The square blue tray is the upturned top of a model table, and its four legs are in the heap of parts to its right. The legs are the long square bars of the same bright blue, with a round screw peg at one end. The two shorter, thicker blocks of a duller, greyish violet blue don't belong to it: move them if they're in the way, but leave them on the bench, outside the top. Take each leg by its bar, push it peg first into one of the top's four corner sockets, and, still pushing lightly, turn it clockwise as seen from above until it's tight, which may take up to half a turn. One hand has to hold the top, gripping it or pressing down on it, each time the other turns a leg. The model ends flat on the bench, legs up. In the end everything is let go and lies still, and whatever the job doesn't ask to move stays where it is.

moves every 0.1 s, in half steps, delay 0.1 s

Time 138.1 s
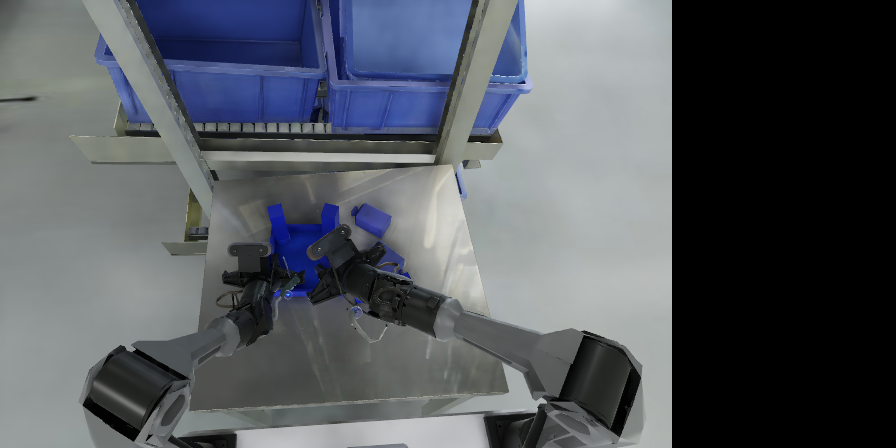C560 R497683331460572557418500443031 L463705344501558581400501501006

R512526497494558498490 L500492504
R512526497496558498490 L500494504
R512524497496558498490 L500494504
R510524497496560498490 L500494504
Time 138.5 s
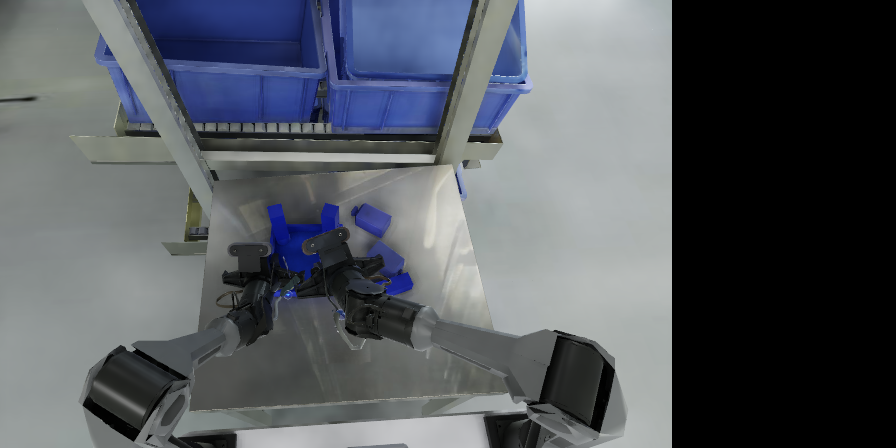C560 R497683331480573565405500470031 L463705344501558581400501501006

R510524497498560498490 L500494504
R510522497500560500490 L500494504
R510522497500558500490 L500494502
R508522497502542500490 L500496502
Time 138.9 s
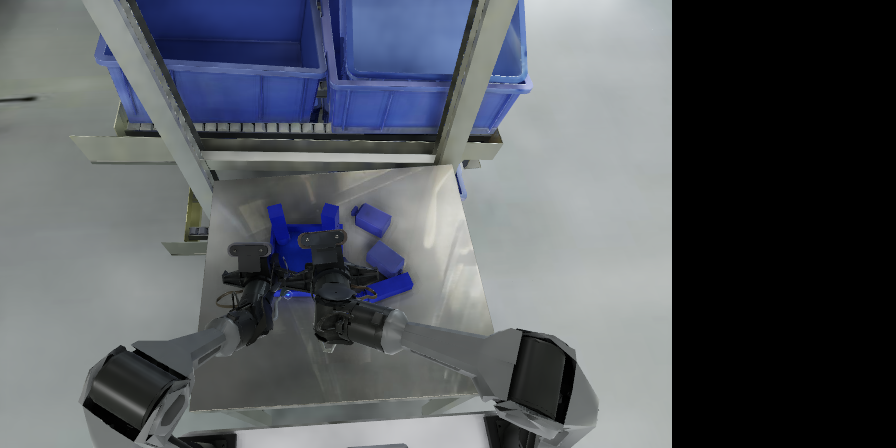C560 R498683330497574567400500495031 L463705344501558581400501501006

R508520497502526500490 L500496502
R508520499502516498490 L500494502
R506520498502512498490 L500496502
R506520496502512498490 L500496502
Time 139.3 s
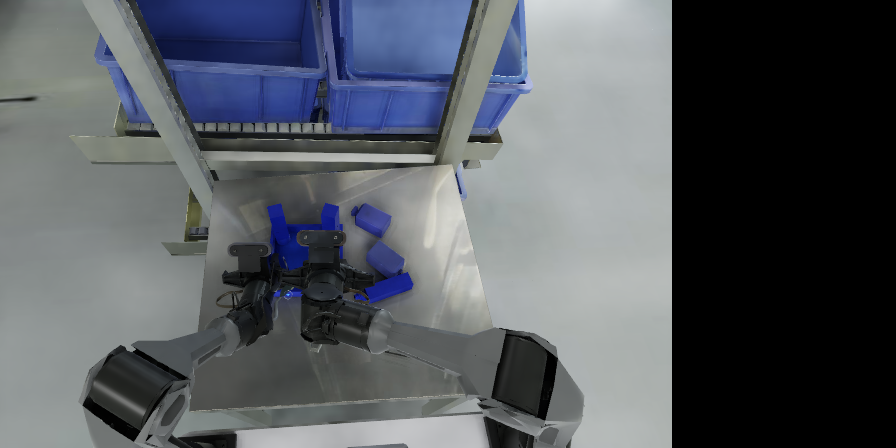C560 R498683330503574567400500505031 L463705344501558581400501501006

R506520498502510498490 L500496502
R506520498502510498490 L500496502
R506520498504510498490 L498496502
R506520498504510498490 L498496502
R506520498502510498490 L500496502
R506520498504510498490
R506520498504510498490
R506520498502510498490
R506520498504510498490
R506520498504510498490
R504500504506504500532
R499478510508498501532
R502482506506482498525
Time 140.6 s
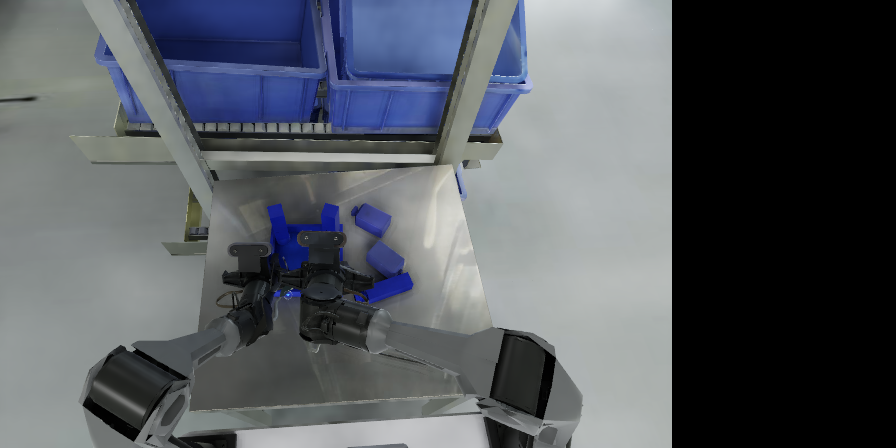C560 R497686328503577564400499507046 L463705344502558581400501501006

R507458518514464495506 L498498502
R501454522518452497500
R502450528522448499500
R504446530522448499500
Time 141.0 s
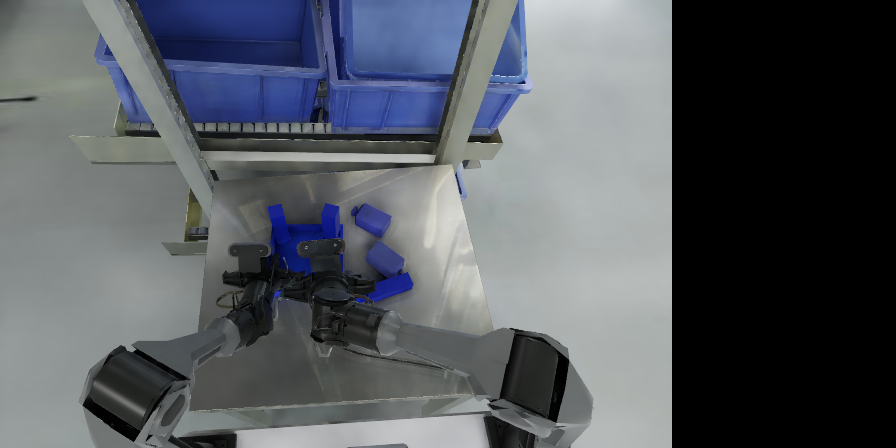C560 R497690326492580559401499489061 L463705343502558581400501501006

R504446530522448499500
R502448528522448501500
R500450526522448501500
R498452524520448501500
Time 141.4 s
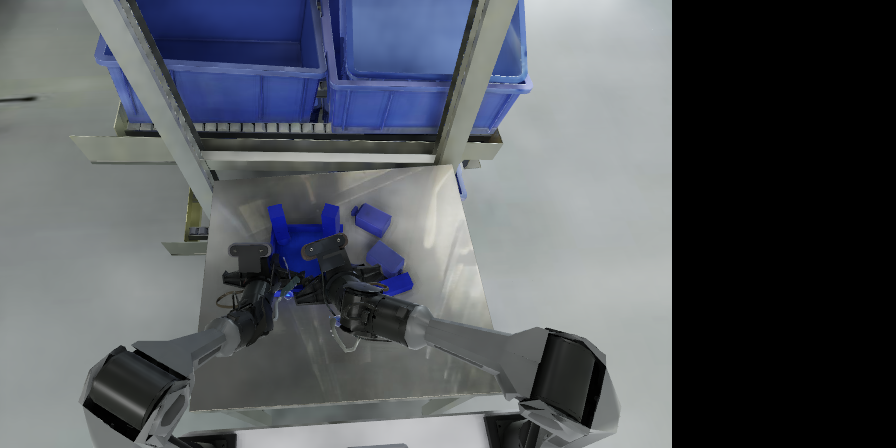C560 R497689327473579555409497459061 L463705343502558581400501501006

R497454522520448503500
R497454520520450503500
R495454520520452503500
R493454520520456505500
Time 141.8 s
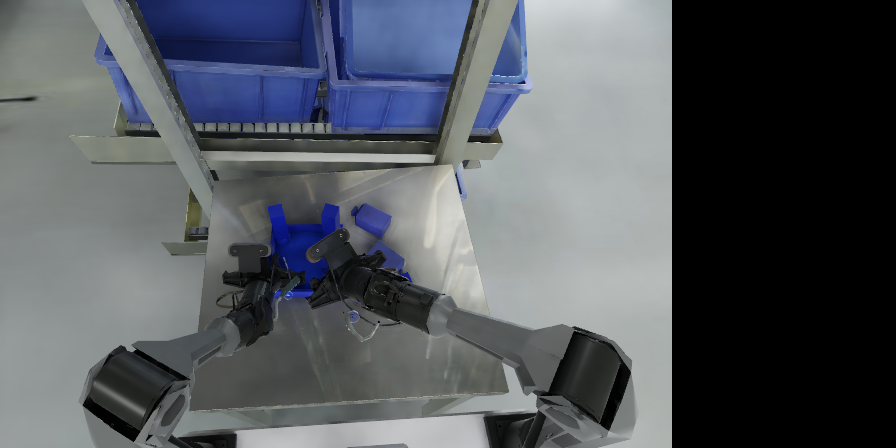C560 R497688328461579547420497440061 L463705343502558581400501501006

R493454520520458505500
R495456520520460505500
R495456520520462505500
R497458520518460505500
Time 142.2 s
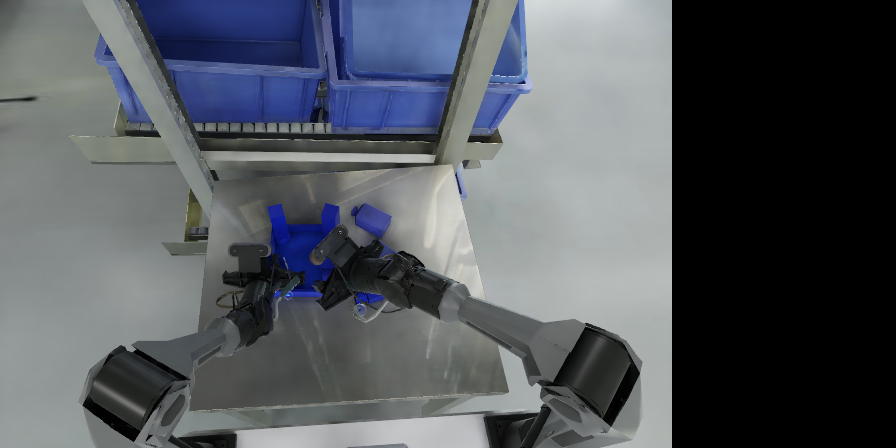C560 R497688328451579537436497423061 L463705343502558581400501501006

R497460518516460505500
R497464516514456503500
R495468514514452503500
R497472510512450503500
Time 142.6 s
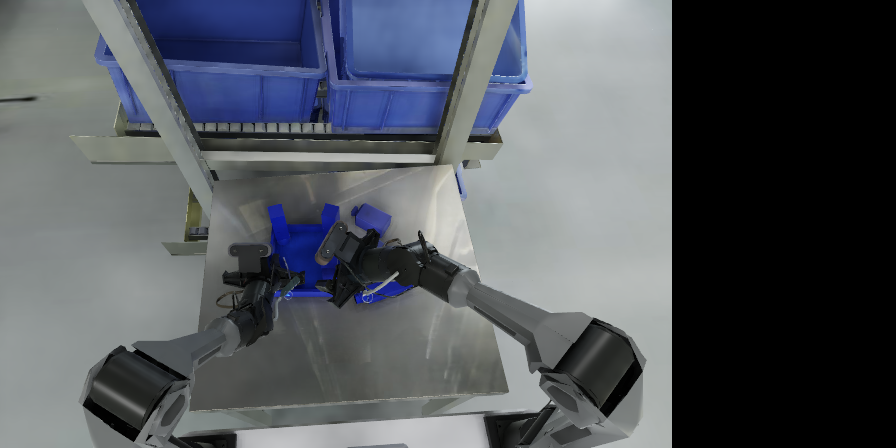C560 R496687329441576527456498410061 L463705343502558581400501501006

R497474508510450503500
R498474504508450503500
R498474500506450500500
R498476498504464500500
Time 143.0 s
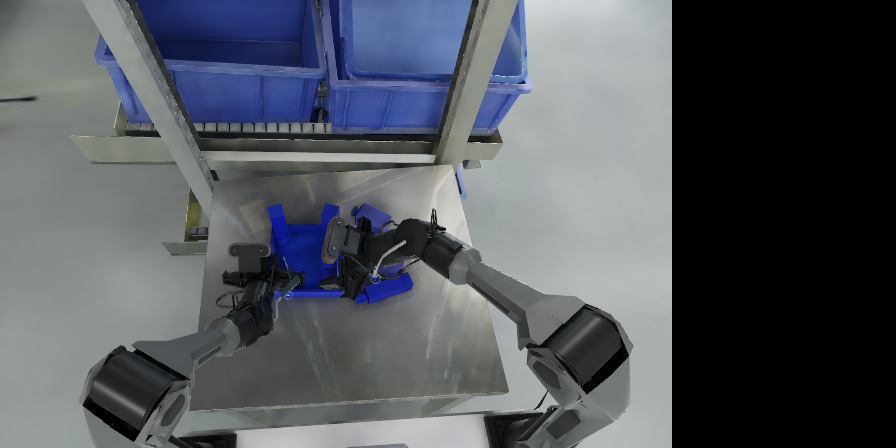C560 R496686330435575512482500402061 L463705343502558581400501501006

R500476496502480502500
R500476494500492502500
R500476496
R500474496
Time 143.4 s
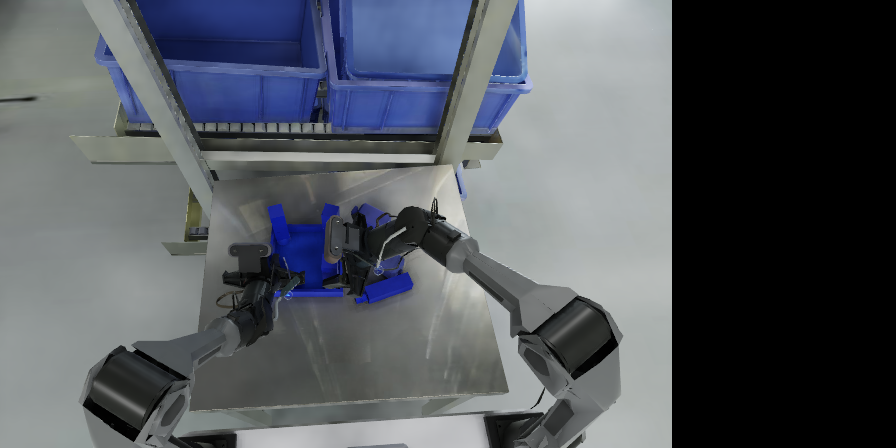C560 R495686331434575505493501400061 L463705343502558581400501501006

R500476498
R500480498
R502484498
R502488498
